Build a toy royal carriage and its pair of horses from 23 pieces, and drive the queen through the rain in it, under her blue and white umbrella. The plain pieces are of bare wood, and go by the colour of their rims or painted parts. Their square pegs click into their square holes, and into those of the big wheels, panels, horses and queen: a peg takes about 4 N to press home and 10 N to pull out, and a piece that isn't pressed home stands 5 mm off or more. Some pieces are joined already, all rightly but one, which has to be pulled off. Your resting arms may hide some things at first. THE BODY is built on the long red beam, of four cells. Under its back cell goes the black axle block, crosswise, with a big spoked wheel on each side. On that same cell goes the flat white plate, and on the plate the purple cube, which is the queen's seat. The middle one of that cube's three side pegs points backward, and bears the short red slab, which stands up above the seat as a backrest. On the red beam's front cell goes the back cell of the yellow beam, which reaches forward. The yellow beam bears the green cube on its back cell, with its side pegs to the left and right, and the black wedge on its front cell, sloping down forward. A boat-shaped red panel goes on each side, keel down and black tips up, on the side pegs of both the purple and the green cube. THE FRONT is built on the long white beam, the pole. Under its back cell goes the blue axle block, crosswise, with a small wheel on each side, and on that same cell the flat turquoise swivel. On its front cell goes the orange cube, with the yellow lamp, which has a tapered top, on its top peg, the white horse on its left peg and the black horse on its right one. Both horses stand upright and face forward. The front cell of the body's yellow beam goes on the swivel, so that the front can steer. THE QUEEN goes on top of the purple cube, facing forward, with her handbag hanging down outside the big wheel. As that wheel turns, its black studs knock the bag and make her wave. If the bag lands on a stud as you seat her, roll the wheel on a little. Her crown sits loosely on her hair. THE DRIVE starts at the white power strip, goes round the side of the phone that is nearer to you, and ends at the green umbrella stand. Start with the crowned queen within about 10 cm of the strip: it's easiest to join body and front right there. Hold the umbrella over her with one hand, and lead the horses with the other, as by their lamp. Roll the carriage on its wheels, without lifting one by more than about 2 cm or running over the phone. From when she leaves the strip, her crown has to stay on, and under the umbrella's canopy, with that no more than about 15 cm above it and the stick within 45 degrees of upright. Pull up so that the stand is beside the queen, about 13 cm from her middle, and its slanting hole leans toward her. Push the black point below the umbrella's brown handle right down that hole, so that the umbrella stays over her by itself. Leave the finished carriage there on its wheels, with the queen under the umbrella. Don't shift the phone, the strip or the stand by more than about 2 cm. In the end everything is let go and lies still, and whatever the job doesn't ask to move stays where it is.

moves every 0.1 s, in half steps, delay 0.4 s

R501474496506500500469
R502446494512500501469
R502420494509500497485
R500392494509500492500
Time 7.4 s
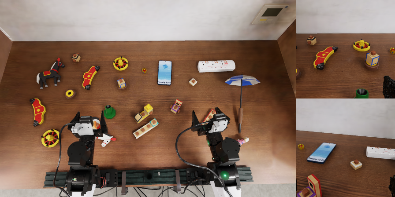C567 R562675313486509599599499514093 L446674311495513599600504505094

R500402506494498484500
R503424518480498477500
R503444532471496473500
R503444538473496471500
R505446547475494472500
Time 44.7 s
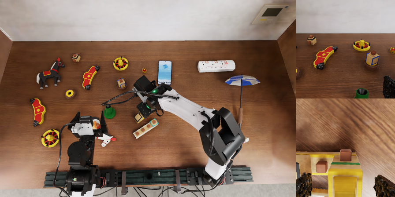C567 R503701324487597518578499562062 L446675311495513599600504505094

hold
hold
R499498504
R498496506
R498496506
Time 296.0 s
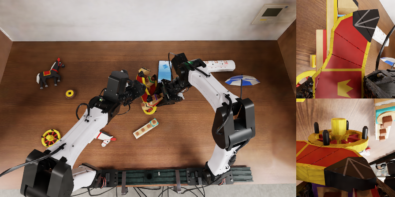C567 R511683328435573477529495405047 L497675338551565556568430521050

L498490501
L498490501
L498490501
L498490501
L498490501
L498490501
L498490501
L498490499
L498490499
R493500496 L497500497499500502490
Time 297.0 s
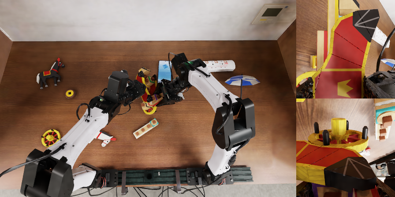C567 R511683328435573477529495405047 L497675339550566557568430522050

R486500492498498499490 L495508494496498505490
R486502490 L496510493496498507490
R486502490 L497512491496498507490
R488502490497500497490 L496512493496498507490
R488502490 L494512492496498507490
R488502490495502496490 L492514491494498507490
R488502490495502496490 L492514491494496507490
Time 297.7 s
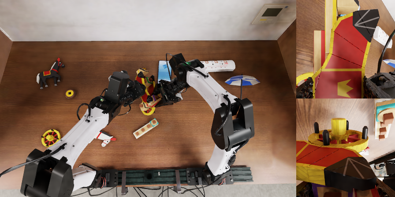C567 R509683326436573476532496405047 L496676338548567557569431523050

R493502494495502496490 L494512492496498507490
R497502497497504497490 L495508494
R500502500497504497490 L495506496
R502502501497504497490 L497504497
L497504497
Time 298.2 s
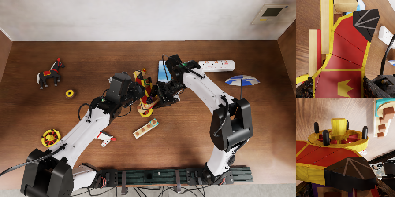C567 R506683324437573474534495406047 L496677337545570556571434525050

L497504497
L497504495
L497504495
L497504495
L497504495
L497504497
hold
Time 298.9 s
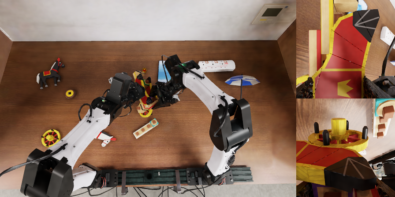C567 R506684324437573473534495406047 L496678337543570556572435525050

hold
hold
hold
hold
hold
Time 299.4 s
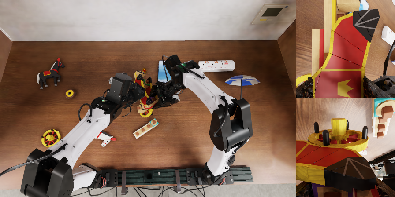C567 R506684324437573474532494406047 L495678336543571556572436526050

hold
L501500498
L503500497498502499490
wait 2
L504496501
L502496501
L501496502
L501496502
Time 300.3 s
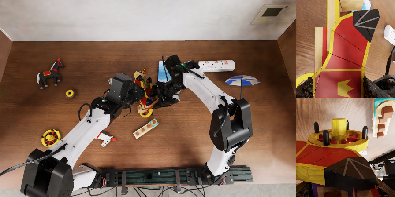C567 R506684324437573474532494406047 L495679336543572555573437527050

L501496502
L501496502
L501496502
L501496502
L501496502
L501496502
L501496502
L503496503
L503494505503500497490
L503494505
L503494505
L501496504
L501496504
L501496504
L501496504
L501496504
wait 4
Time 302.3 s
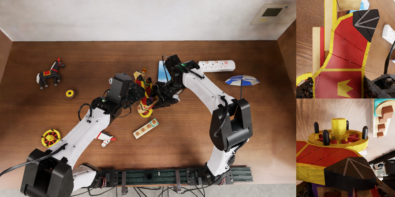C567 R506684324437573474532494406047 L496678336544571555572436526050

hold
L498502499
L496504499499498502490
L496504499
L496504499
L496504499
L496504499
L496504499
L496504499
L496504499
L496504499
L496502499
L496504499
L496502499
L496502499
L496504499
L496504499
L495506496497498503490
L495506496
L494504498
L496502499
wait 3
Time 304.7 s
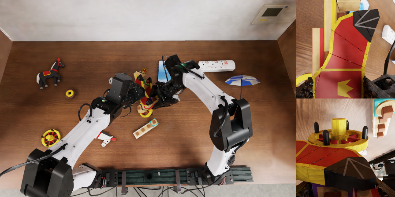C567 R506684324437573474532494406047 L496678336543571555572436526050

hold
hold
hold
hold
hold
L503496503502502499490
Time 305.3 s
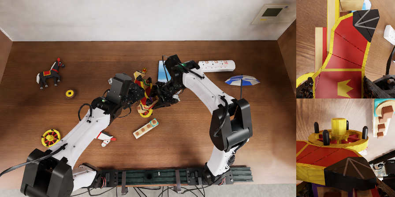C567 R506684324437573474532494406047 L495679336542572555573437527050

L506494502
L506494502
L506494502
L506494502
L506494502
L506496502
L506496502
L506496502
L506496502
L506496502
L504496501
L504498501
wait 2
R496496499499500502490
R494494498498500506490
R490492497498500508490
R489490495495500509490
R489488495495500509490
R489488495495500509490
R491490495498500508490
R493494496498500506490
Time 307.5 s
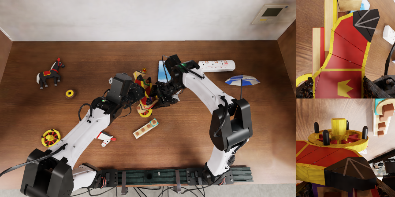C567 R506683324436572473532494406047 L495678336543572555573436526050

R495496496
R495496496
R495496496
R495496496
R495496496
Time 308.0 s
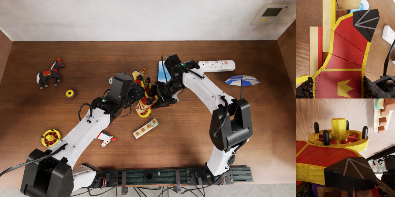C567 R505682324434570473533494406047 L495678336543571555573436526050

R495496496
R497496497
R497498497
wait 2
R494494498498500506490 L501504496498502499490
R488488497499498510490 L504506495
R483482495498498514490 L505508491494504498490
R479476494499498518490 L506512487494504500490
R479474494499496518490 L509514484492506500490
R477474493499496518490 L510518480490508499490
R478472491500496521490 L513520477488508497490
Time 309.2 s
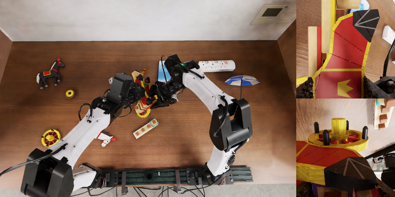C567 R504682324433569472533494406047 L496678336543571555573436526050

R475468493500494523490 L514524473487510496490
R476468491500494523490 L516524473487510496490
R476468491500494521490 L516524473487510496490
R476468491500494521490 L516522473487510496490
R478468491500494521490 L516522473487510496490
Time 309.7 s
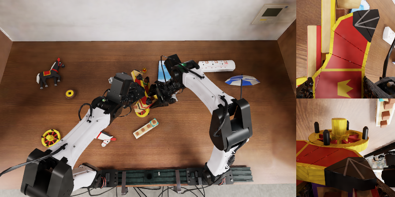C567 R504681324432567472533495406047 L495678337542572556573437526050

R481472492499496516490 L514518479488508497490
R485478494500496515490 L511516483491506495490
R485480494500498513490 L511514484493506496490
R488482492499498510490 L510512486493506496490
R492486493498498508490 L509510490495504496490
R492486493498498508490 L509510490495504496490
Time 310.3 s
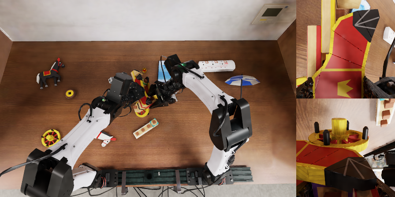C567 R503681324431567472533494406047 L495678337542572556573437526050

R492486493498498508490 L509510490495504496490
R492486493498498508490 L509510490495504496490
R492486493498498508490 L509510490495504496490
R492486493498498508490 L509510490495504496490
R492486493498498508490 L507510490495504496490
R491486495500498508490 L507508490495504496490
R489486495500498508490 L507508492
R489486495500498508490 L507508492
R491486495500498508490 L507508492
R491486495500498508490 L507508492
R489486495500498508490 L507508492
R489486495500498508490 L505508491
R489486495500498508490 L505508491
R489486495500498508490 L504508493
R488486497500498508490 L504506493
R488488497500498508490 L504508493
R492492498503498505490 L504506495
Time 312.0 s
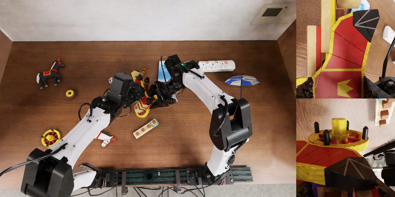C567 R504681324431567471533493406047 L495678336542572555573437526050

R497498497504496501490 L501504496498500499490
R499504498504494499490 L501502498
R501506498507494498490
R501504498507494498490
R501506498507494498490
R501504498507494498490
R501504498507494498490
R500504500507494498490
R501504498507494498490
R498504499507494498490
R498504499507494498490
R500504500507494498490
R498504499507494498490
R498504499507494498490
R498504499506494500490
R498504499506494500490
R494496498503496503490 L501504496
R490488499502498509490 L504508493496502501490
R484482497500498513490 L505512489494504500490
R480476496501496517490 L506514485492506500490
R476472497502496521490 L508518481490506499490
R474468496504494522490 L511520478488508499490
R472464496505494524490 L513522477488508499490
R470460497507492527490 L514524473485510500490
R470460497507494527490 L516524473486510498490
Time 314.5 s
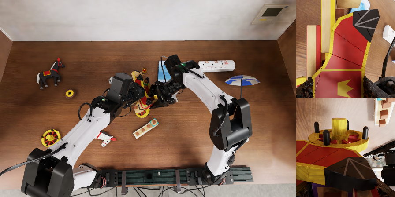C567 R504681324431567471533493406047 L495678336543572554572436527050

R471460498507494525490 L516524473488510499490
R473460498507494525490 L516524473488510499490
R473460498508494523490 L518524474488510499490
R478466498506494521490 L516520480490508499490
R482470499506494516490 L513516483492506498490
